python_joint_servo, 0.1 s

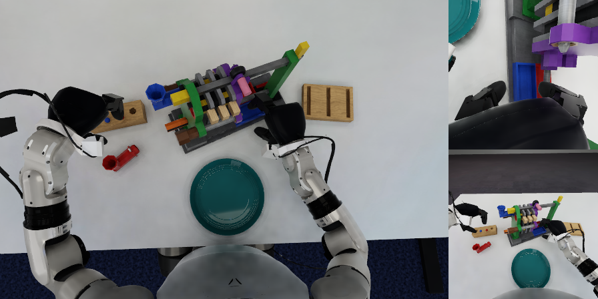R joints -17 -31 34 4 -33 12 -14, 359 -71 53, 34 54 -77, 78 29 55, 47, tips -14 53 126, -16 109 124, -48 41 56. L joints -21 52 1 5 30 -18 -43, 319 237 140, -3 -11 -99, 85 -53 3, 43, tips 11 51 125, 12 102 132, 47 35 55. Camera 155 15 692, 20 -1 -98, -3 -100 1
right.servo_j([-0.298, -0.543, 0.602, 0.073, -0.581, 0.215, -0.246])
right.gripper.move(0.047)
right.move_thumb(-0.014, 0.053, 0.126)
right.move_index(-0.016, 0.109, 0.124)
right.move_middle(-0.048, 0.041, 0.056)
left.servo_j([-0.358, 0.901, 0.019, 0.092, 0.515, -0.309, -0.743])
left.gripper.move(0.043)
left.move_thumb(0.011, 0.051, 0.125)
left.move_index(0.012, 0.102, 0.132)
left.move_middle(0.047, 0.035, 0.055)

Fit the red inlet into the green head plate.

right.gripper.move(0.051)
left.servo_j([-0.198, 0.930, 0.061, 0.054, 0.574, -0.482, -0.582])
left.gripper.move(0.049)
